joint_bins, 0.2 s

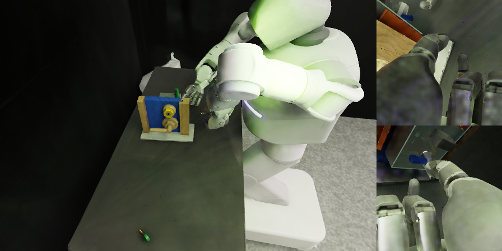R joints 66 -59 -6 99 35 -16 -12, 443 -130 86, 44 90 -6, 15 -1 99, 22, tips -49 -75 197, -46 -103 196, -29 -73 101, -9 -76 96, 11 -84 87. L joints 122 -13 -55 116 112 -23 10, 325 -38 107, 35 -82 -45, -49 25 -83, 28, tips -45 78 195, -44 114 194, -23 80 98, -2 81 92, 15 86 84. Camera 364 727 826, 4 -70 -72, -100 -5 0

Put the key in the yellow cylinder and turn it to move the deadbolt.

128 128 128 128 128 128 128 67 128 128 128 128 128 128 128 128 128 128 128 128 128 128 128 133 126 123 131 122 127 129 81 128 128 128 128 128 128 128 128 128 128 128 128 128 128 128
